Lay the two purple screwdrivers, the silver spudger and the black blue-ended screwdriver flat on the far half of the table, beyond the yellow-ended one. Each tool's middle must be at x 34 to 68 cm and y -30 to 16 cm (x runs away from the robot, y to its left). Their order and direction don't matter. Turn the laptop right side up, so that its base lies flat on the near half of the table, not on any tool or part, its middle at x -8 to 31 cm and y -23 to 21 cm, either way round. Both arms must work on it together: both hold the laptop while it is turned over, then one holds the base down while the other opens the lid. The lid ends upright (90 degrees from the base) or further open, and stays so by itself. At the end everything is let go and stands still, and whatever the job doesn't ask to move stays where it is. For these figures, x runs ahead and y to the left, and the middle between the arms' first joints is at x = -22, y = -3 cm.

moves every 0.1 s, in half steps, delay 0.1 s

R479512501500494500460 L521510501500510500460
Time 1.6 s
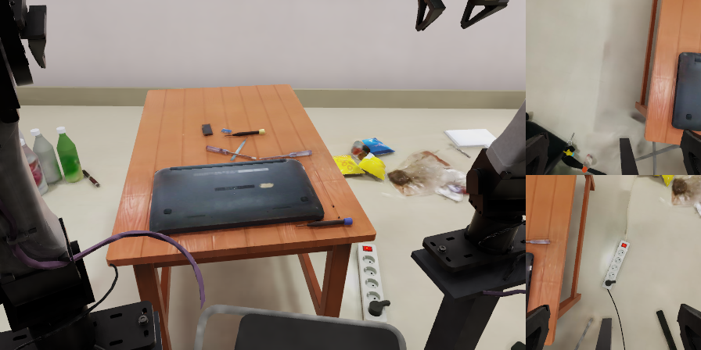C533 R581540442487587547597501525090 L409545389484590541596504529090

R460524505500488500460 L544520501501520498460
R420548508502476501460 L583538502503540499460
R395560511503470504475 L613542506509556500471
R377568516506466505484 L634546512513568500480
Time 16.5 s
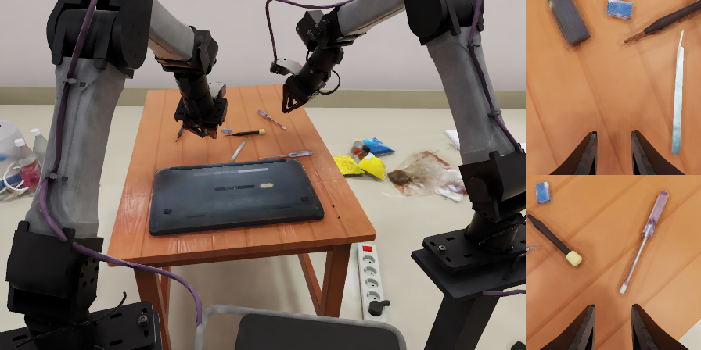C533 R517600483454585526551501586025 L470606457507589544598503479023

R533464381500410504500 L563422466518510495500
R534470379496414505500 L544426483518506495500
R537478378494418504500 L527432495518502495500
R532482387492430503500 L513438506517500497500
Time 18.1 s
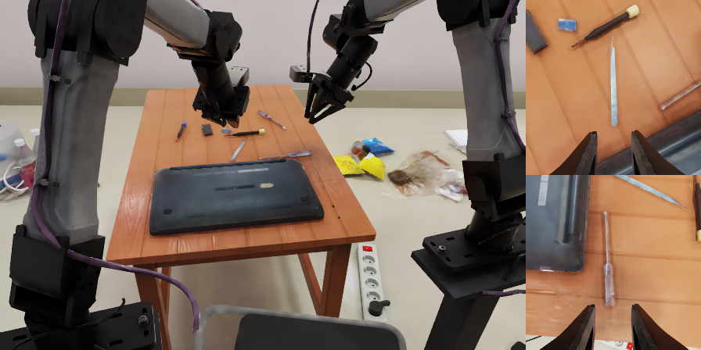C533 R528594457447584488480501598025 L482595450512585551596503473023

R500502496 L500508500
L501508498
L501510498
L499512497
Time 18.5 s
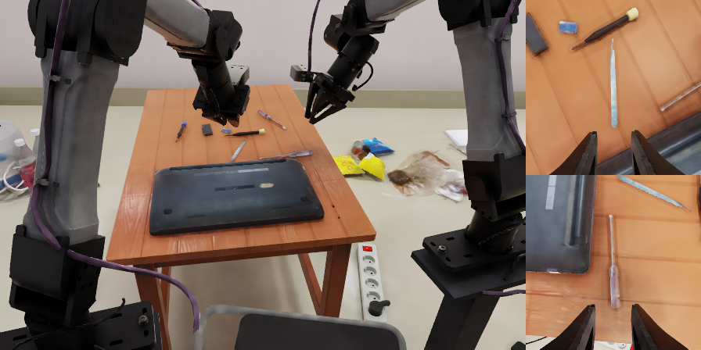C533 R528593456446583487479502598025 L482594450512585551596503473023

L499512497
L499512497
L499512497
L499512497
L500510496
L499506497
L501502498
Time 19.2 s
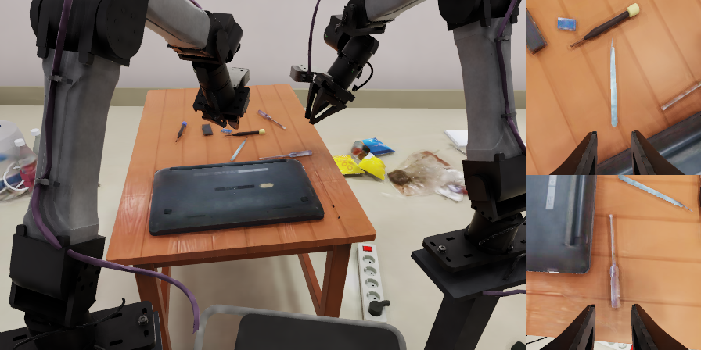C533 R528594456446583487479503598025 L482595450512586550596503473023

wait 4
R496516503501498498500 L504512511
R491530500 L507524523
R484558497499494497500 L513544546
R479582497498492499500 L519556562503498499500
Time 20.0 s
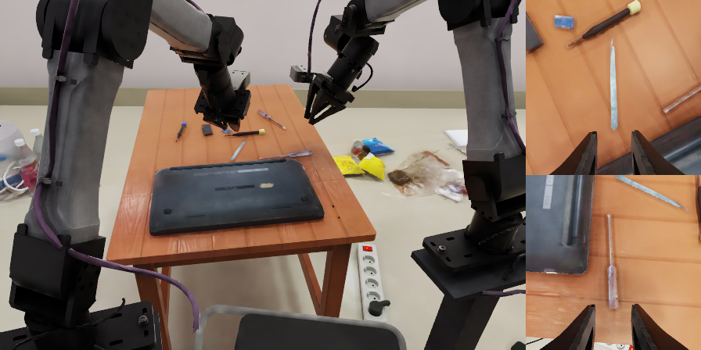C533 R528594456446583488479501598025 L482598451511586549596503473023

R476594495496492498500 L519558562
R476598495497492496500 L516556554505498498500
R479582497499494497500 L511542541508498497500
R482568500 L508532535510498498500
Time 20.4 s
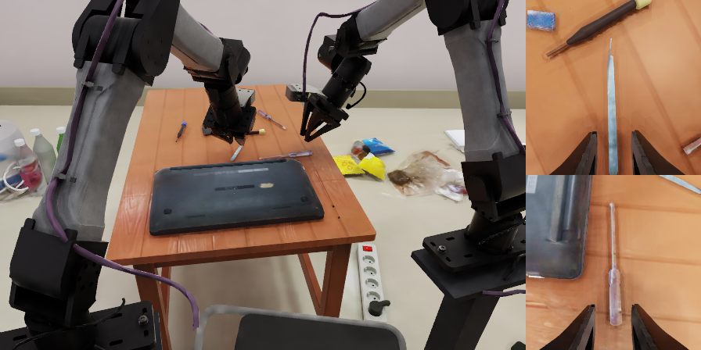C533 R525605456447583485477503597025 L485611458511588547596503473023

R487556500 L505520527511498496500
R489552499 L505516522510498498500
R491546496 L504510520508498497500
R494540495 L502508514505498498500
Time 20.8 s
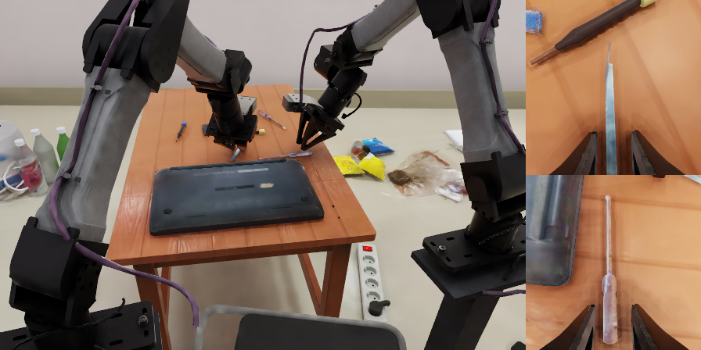C533 R524610456446583487476500597025 L485615461511587548596503473023

R496534494 L499506511
R497532492495498496500 L498506508
R498530490494498495500 L499506506
R498530490494498495500 L499506506
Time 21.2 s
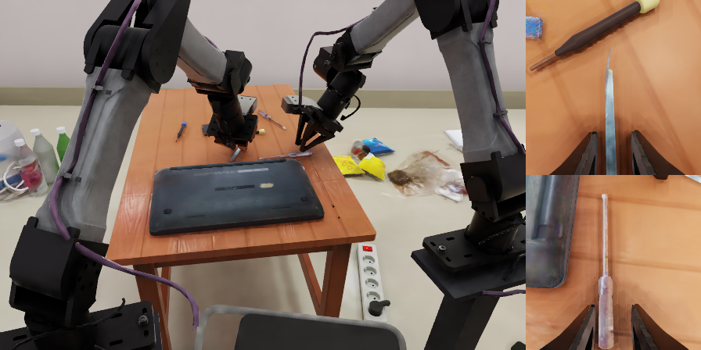C533 R523611457446583487476499597025 L486616462511586549596503473023

R499530488494498495500 L498506504
R498526490495498496500 L499506502
R500514496 L498506499
R500504500 L496506498
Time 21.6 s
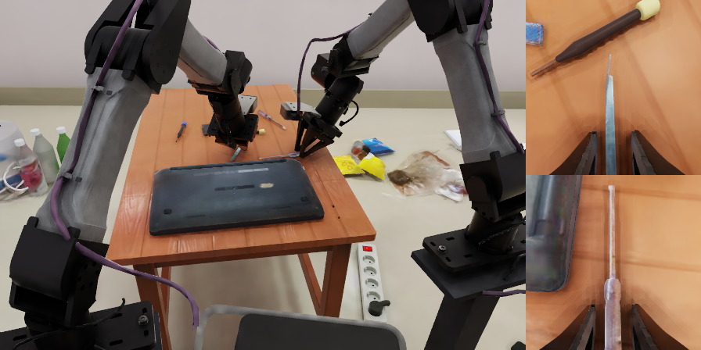C533 R523615455447583485475502597025 L486616463512585551596503473023

L497506496
L497506496
L497506496
L497506496
L497506496
L497506496
L497506496
L497506496
L497506496
L497506496
L497504496
L497506496
L497506496
L497504496
L497504496
R502502501500500500475 L497504496499500502477
R502502501500500500475 L497502496499500502477
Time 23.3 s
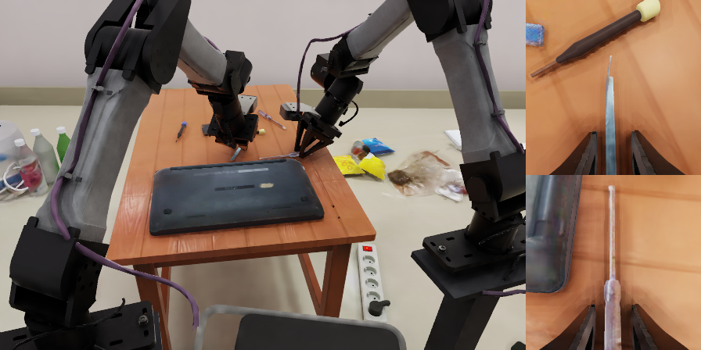C533 R523615455447584485475502597017 L486616463511585551596503474016

R502502501500500500491 L502502496498500499491
R502502501500500500492 L505502494498502499496
R502476501500500500492 L503502493
R502452501 L503502495498502499496
R502424519500518500492 L503502495
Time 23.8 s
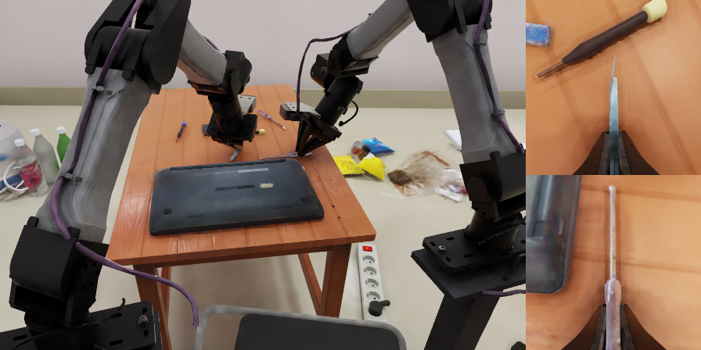C533 R523615455448584485475502597009 L485616463510585552597504474005

R501396538499536502492 L503502495
R499398566502558505492 L502476496
R498408588505572507492 L503452495
R500430598507582508492 L480414499498498499496
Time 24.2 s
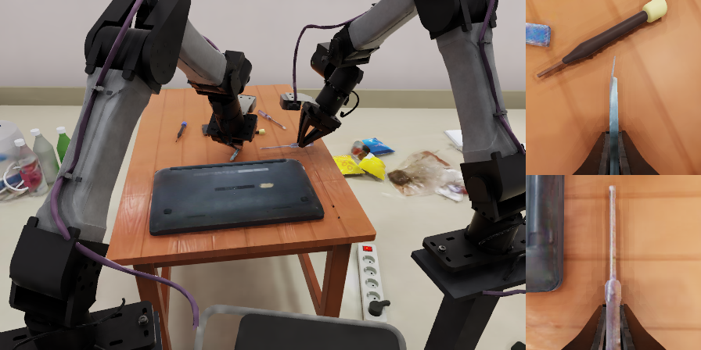C533 R524609459449586491491505599009 L485616463510585551597504474005

R502446606507586508492 L457376506501494498496
R502446610509590509492 L407382522504484497496
R502446610511590510492 L367388540511478496496
R502444614511590510492 L345396554518474495496
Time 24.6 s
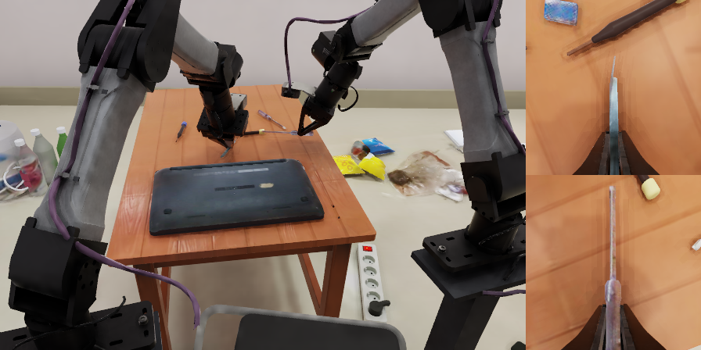C533 R524608469453587510530505595009 L476613461507590543598503479005

R502442616513590511492 L342400559521474497496
R500444620513588511492 L357400562525478499496
R502458612511586510492 L370402566527480500496
R497484598509578509492 L394426567524486501496
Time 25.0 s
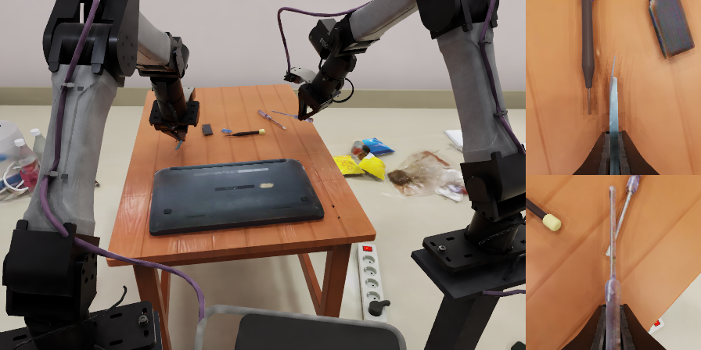C533 R526604484463587532567501574009 L448611465498590543600503498005

R494500590507570508492 L410458563520488501496
R489518577509550509492 L448498557515496501496
R487528567509534509492 L477524549511500501496
R488520552511520510492 L500514547513504500496
